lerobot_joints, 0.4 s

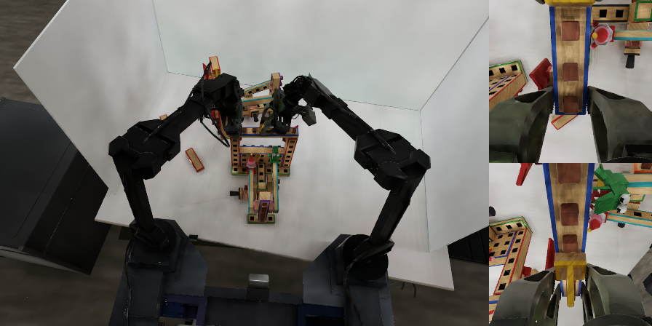R joints 26 13 0 28 66 104, 370 5 244, -3 46 -88, -100 -4 2, 30. L joints -26 11 4 -5 72 -118, 366 93 222, 1 -9 -100, -100 -5 0, 31. Camera -197 31 996, 50 3 -87, 7 -100 1
{"right_j1.pos": 25.8, "right_j2.pos": 13.5, "right_j3.pos": 0.1, "right_j4.pos": 27.9, "right_j5.pos": 66.4, "right_j6.pos": 104.3, "right_grip.pos": 45, "left_j1.pos": -25.8, "left_j2.pos": 10.8, "left_j3.pos": 4.3, "left_j4.pos": -5.3, "left_j5.pos": 71.9, "left_j6.pos": -117.5, "left_grip.pos": 46}

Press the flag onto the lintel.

{"right_j1.pos": 25.7, "right_j2.pos": 15.2, "right_j3.pos": 1.4, "right_j4.pos": 28.1, "right_j5.pos": 65.7, "right_j6.pos": 103.8, "right_grip.pos": 0, "left_j1.pos": -25.9, "left_j2.pos": 10.8, "left_j3.pos": 4.3, "left_j4.pos": -5.3, "left_j5.pos": 71.9, "left_j6.pos": -117.7, "left_grip.pos": 0}
